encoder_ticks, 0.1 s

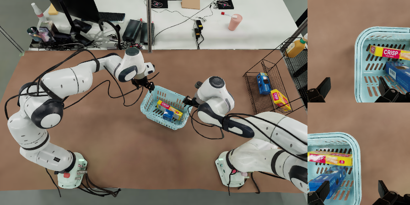R joints 29 -33 12 -155 12 131 60, 284 -257 249, 5 13 -99, -45 -88 -14, 89. L joints -22 18 -28 -103 1 122 -25, 426 40 246, -6 -13 -99, -40 -91 14, 89. Camera -157 -12 1258, 44 -1 -90, -1 -100 0
2382,1676,2184,283,2183,3534,2732,89,1797,2248,1731,876,2064,3439,1765,89

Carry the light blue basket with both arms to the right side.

2380,1675,2186,282,2179,3534,2734,89,1799,2243,1730,872,2062,3437,1768,89
